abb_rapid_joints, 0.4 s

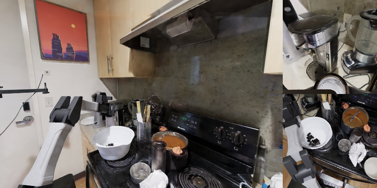R joints 37 128 108 1 0 2, 521 387 219, 76 56 -34, 58 -81 -2, 66. Camera 29 -444 530, 72 68 -14, 68 -73 -1
MoveAbsJ [36.6,128.2,108.0,0.7,0.4,1.7], vmax, fine, tool0;
g_MoveTo 66.1;

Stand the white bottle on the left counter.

MoveAbsJ [36.3,131.5,106.3,2.9,0.4,0.6], vmax, fine, tool0;
g_MoveTo 26.2;
